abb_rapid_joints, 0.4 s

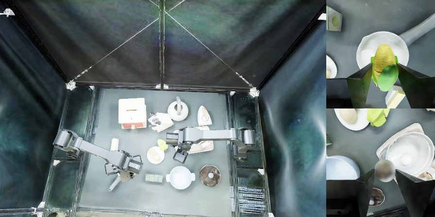R joints -3 100 81 -72 -2 23, 9 -146 111, -3 0 -100, 90 -43 -3, 36. L joints -17 99 71 -62 0 57, -84 169 65, 1 2 -100, -27 96 1, 39. Camera -262 -34 1329, 38 1 -92, 2 -100 0
T_ROB_R: MoveAbsJ [-2.5,99.8,81.2,-71.6,-1.9,22.8], vmax, fine, tool0;
T_ROB_R: g_MoveTo 35.7;
T_ROB_L: MoveAbsJ [-17.1,99.4,70.7,-62.2,-0.5,57.4], vmax, fine, tool0;
T_ROB_L: g_MoveTo 39.2;

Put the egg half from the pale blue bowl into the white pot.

T_ROB_R: MoveAbsJ [-6.4,98.3,78.5,-68.4,-0.6,14.2], vmax, fine, tool0;
T_ROB_R: g_MoveTo 31.0;
T_ROB_L: MoveAbsJ [-16.9,101.2,66.7,-56.7,0.2,57.6], vmax, fine, tool0;
T_ROB_L: g_MoveTo 34.5;
